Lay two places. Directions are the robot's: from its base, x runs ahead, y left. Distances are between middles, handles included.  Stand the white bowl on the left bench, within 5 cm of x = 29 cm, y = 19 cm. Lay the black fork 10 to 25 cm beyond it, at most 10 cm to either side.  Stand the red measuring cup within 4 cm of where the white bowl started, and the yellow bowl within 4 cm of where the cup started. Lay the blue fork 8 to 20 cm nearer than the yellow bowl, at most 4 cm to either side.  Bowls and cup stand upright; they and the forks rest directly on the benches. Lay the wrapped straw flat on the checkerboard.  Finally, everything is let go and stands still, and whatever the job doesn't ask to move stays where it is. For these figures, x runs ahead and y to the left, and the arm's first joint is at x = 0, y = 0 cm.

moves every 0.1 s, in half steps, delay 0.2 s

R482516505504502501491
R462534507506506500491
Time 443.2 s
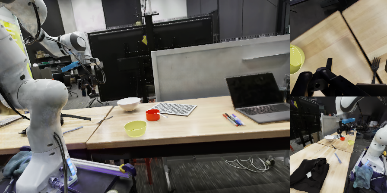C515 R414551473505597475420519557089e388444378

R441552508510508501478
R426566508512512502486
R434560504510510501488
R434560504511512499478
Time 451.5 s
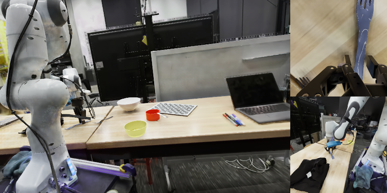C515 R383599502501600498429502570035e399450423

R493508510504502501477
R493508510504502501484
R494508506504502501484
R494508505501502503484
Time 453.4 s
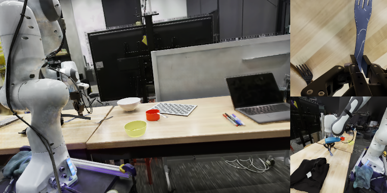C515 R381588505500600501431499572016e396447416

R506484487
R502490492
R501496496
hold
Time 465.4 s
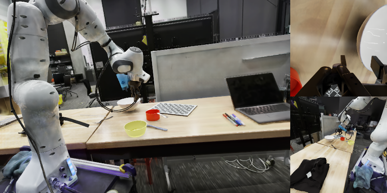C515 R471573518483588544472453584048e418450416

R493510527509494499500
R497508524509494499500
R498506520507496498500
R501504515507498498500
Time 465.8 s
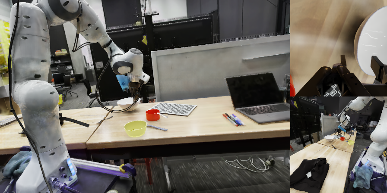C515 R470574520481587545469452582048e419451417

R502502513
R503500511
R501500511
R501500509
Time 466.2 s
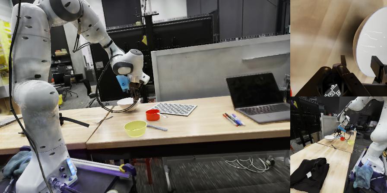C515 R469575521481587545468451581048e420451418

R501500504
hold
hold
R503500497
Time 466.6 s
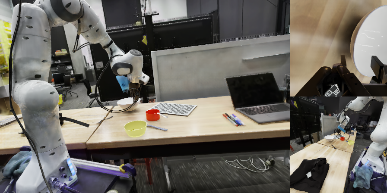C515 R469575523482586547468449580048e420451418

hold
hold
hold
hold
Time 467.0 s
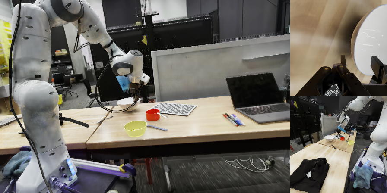C515 R470575522482586547468449580048e420451418

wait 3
R491522510
R481542519
R479558527
R481568532
R488558532
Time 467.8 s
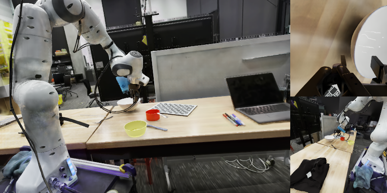C515 R468577523481586547468449580048e421452420

R492548531
R498530525
R500518519
R502508513501500498460
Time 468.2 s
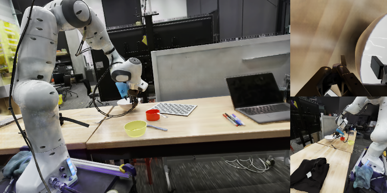C515 R465586527481586547468449580048e424456425

R501502511501500498460
R499500508501500498460
R500500506499500497463
R498502506499500497472
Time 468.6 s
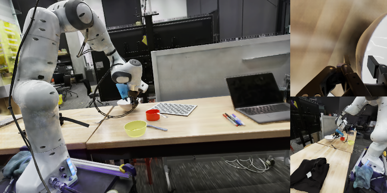C515 R466587528481586547469449580032e426457426

R499502504499500497481
R501502503498502499491
R503500499498502499491
R504500499499502502491
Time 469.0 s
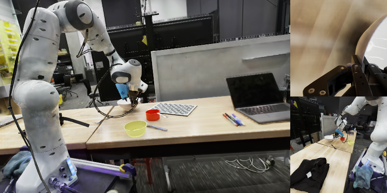C515 R465587529481586547468449580009e425457427

R503500497
hold
hold
hold
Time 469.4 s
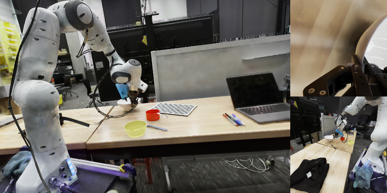C515 R465587529482586547468449580009e425457427

R500478500
R498456499
R498424499
R494392500
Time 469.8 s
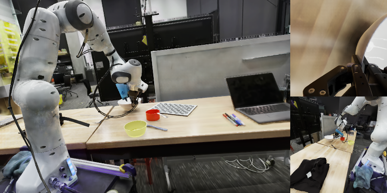C515 R466588529482586547469450580009e425457427

R492400499
R489420496
R486450491
R485472487
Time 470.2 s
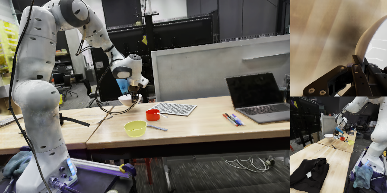C515 R467579530482586547470449581009e423455424

R486482485
R489484488
R492484491
R495486494
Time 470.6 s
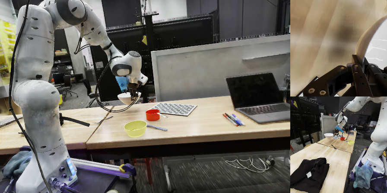C515 R466576530481586547469449580009e421453422

R499492497
hold
hold
R502504501
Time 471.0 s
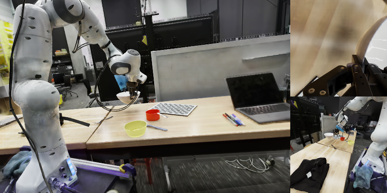C515 R465574529481586547469449580009e420452421

R503504503
R503504503
R503502503
R503502503
R503502503
R503502503
R503502505
R483500486500494500491
R465496470500486500491
R444494451501478498491
R429490433501474498491
R431484434503476499491
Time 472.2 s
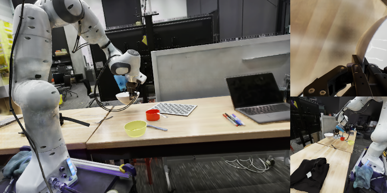C515 R464574528480586546468449580009e419452420

R424482430503476499491
R420480428505476497491
R417482425505474497491
R428484435505478497491
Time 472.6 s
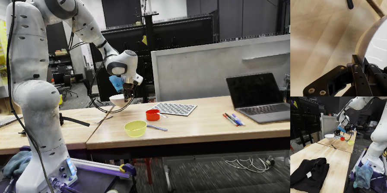C515 R456575520474587542459451577009e415449416

R429484433504478499491
R427484433506476500491
R420484428506474500491
R433484441507478498491
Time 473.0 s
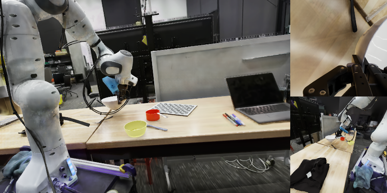C515 R446574511470587539450451571009e410446410

R429484440507478498491
R425484438507478498491
R418486434507476498491
R430486444507480498491
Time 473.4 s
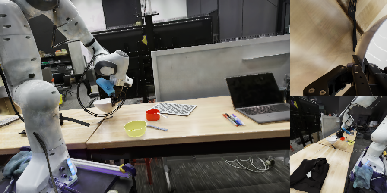C515 R437574502465587535442451565009e404444405

R430486442507478498491
R429484440507476498491
R423486433507474498491
R434486443507480498491
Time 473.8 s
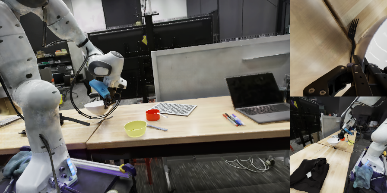C515 R427575493461587530436451558009e398443399

R433488441508478496491
R431490440508476496491
R424492434508474496491
R436490444508478496491
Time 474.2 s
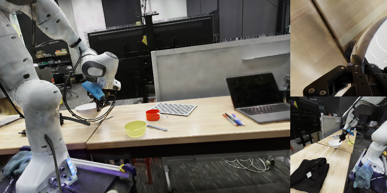C515 R417575484456586525429450550009e392443391

R437494442508478496491
R435498440508476496491
R440502445507478498491
R444512451507478498491
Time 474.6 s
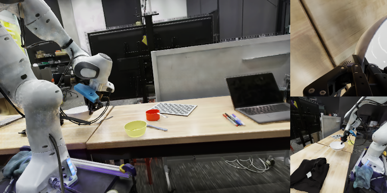C515 R407575475454586520424449541009e387444384

R452518460508480496491
R461518471507484498491
R474522483509490499491
R487524496509494499491
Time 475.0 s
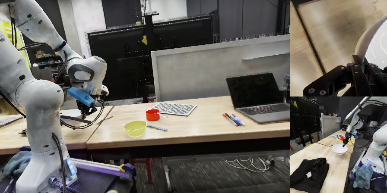C515 R400578468452586516420450534009e384444380

R495526503509496497491
R498526508508496496491e502496526
R499520510508498496491e501498523
R501520511505498497491
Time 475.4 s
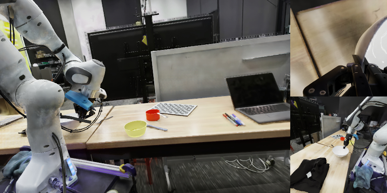C515 R397581464451586514419449529009e384444380

R505520510505500497491
R509518511507500498491
R509516511507500498491
R509516511507500498491
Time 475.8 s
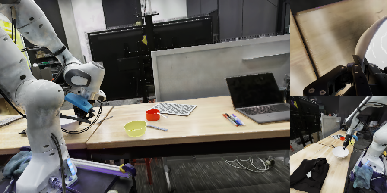C515 R396584464451586513419449528009e385444382

R509512511505502497491
R508510513505502497491
R508506513506500495540
R506504514508500496540
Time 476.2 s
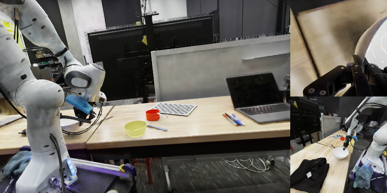C515 R396586464451586513419449528009e386444385

R506502514508500496540
R507504513506500495532
R508506507503500497523
R508506502503500499514
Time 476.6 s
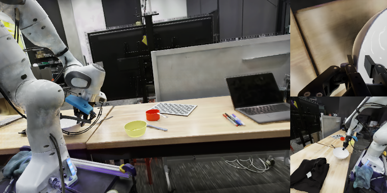C515 R396586465451586515419448528027e387443385

R504504499501500498506
R503504499
hold
hold
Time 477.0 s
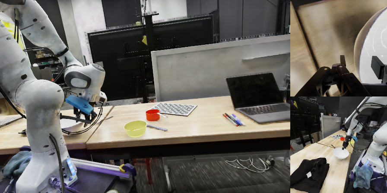C515 R397586466452586516418449527050e386443385

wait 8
R512478495
R523456493
R544432499497504495500
R556410507494508492500
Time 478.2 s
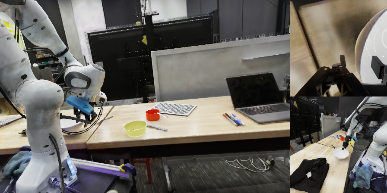C515 R397587466452586516418450527050e386443386

R556424535490514484493
R548448555488518479493
R532472556487514481494
R526498565484514478495
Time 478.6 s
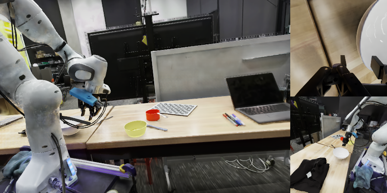C515 R406577469458589516417455532045e382445381

R527514574482516477495
R524522571483516480500
R523528579483516480495
R525532586483516480495
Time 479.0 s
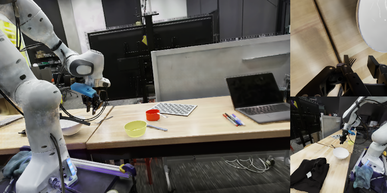C515 R410575479471595514415467541037e382444385

R523530579485514483500
R520534584486516483500
R521536584487516481500
R519536579487516481500
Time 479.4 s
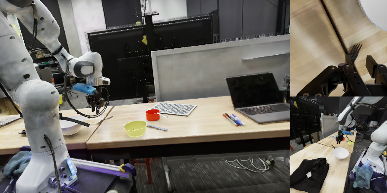C515 R413579490483598509415481550032e388444396

R514540569490514486500
R510542556490512491500
R509542543494510494500
R509538532493508496500
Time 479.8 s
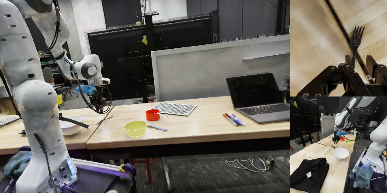C515 R416583500494600505418492556032e397445407

R507534525495506496500
R506528521495506496500
R509524518495504494500
R510520516495504494500
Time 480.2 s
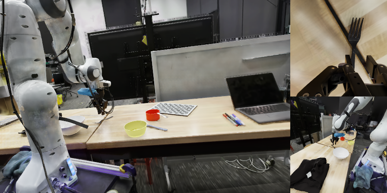C515 R416587504496600502420496559032e404447413

R510520514495504494500
R509520511497504495500
R506516508
R505512504
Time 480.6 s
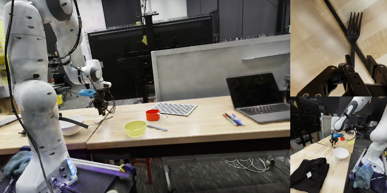C515 R417590506498600501421498561032e408448417

R506508502
R506506500
R506504500
R507504498
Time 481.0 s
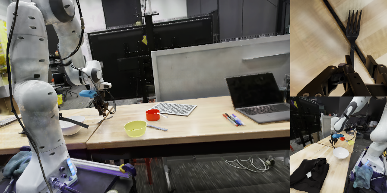C515 R417591507499600501422498562032e410449418

R504504499
R503504499
hold
hold
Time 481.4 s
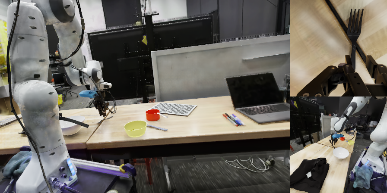C515 R417592507500600501422500562032e410449419

hold
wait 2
R501516496
R504532495498498499500
R501540496
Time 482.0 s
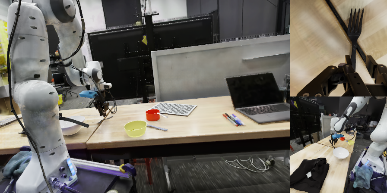C515 R417592507500600500422500562032e410449419

R500544500
R497534503
R496522505
R498512506
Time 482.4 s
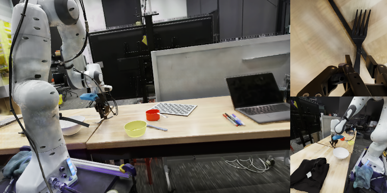C515 R418597506501600499421502561032e412451422

R498506506
R498502506502500501468
R499502504502500501468
R499500504502500501470
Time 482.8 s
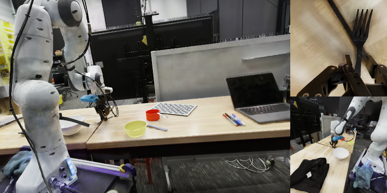C515 R418599506500600499421501561031e414452424

R499500504502500501479
R499500502502500501488
R499500502502500501491
R498500499502500501491
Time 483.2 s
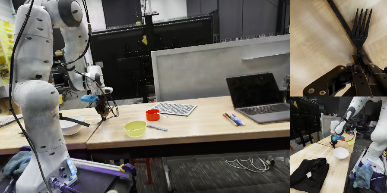C515 R418599507500600499421501561010e414452424

R499500497500500500491
hold
hold
hold
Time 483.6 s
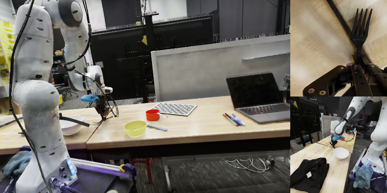C515 R418599507500600500421500561010e414452423

hold
R499480496
R499458496
R499424496
R500394494
R502408492
R504432489
R502462486
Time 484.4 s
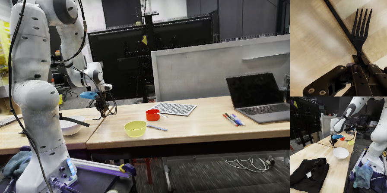C515 R417594508499600501422499562010e411450421

R500484485
R500492485
R500494485
R501492490
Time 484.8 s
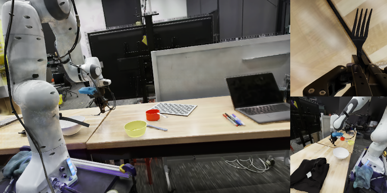C515 R418587509501600501422500562010e406448416

R501492492
R501492496
R501494498
hold
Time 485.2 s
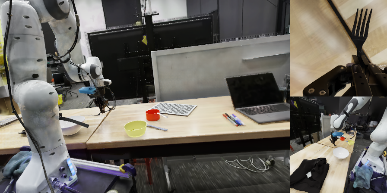C515 R418586507500600499421500561010e406447415

hold
hold
hold
hold
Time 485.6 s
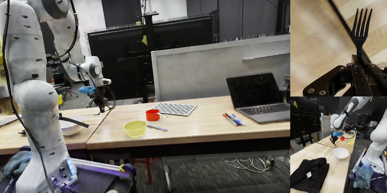C515 R418585507500600499421501561010e405447415

R480494504500516500491
R458488506500530500491
R435488507500544500491
R420488508500550500491
R413500508501554498491
R418512506501554498491
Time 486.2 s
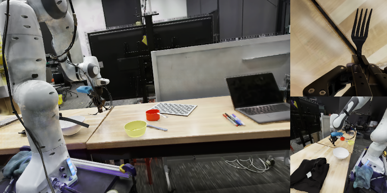C515 R413585507499600499430500571010e404447415

R444514503501540498491
R465530506501536498491
R481542509501532498491
R484550512503532499491
